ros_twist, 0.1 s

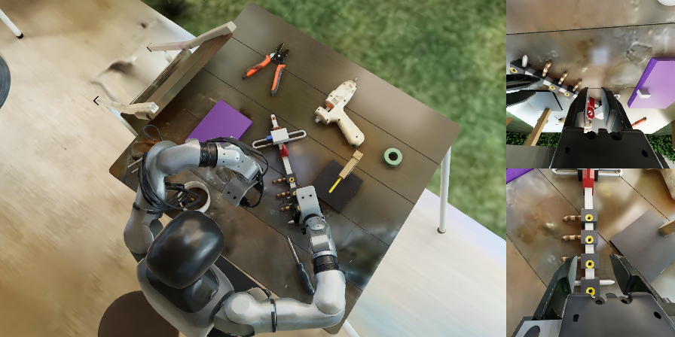R 335 -91 43, 40 49 -77, 78 -63 0, 48. L 302 53 89, 17 0 -99, 2 100 0, 18. Camera 51 -151 1237, 23 19 -96, 61 -79 -1

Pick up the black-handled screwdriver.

right_twist: {linear: {x: -0.094, y: -0.059, z: 0.029}, angular: {x: 0.12, y: -0.05, z: 0.08}}
right_gripper: {position: 0.048}
left_twist: {linear: {x: 0.000, y: 0.000, z: 0.000}, angular: {x: 0.00, y: 0.00, z: 0.00}}
left_gripper: {position: 0.018}
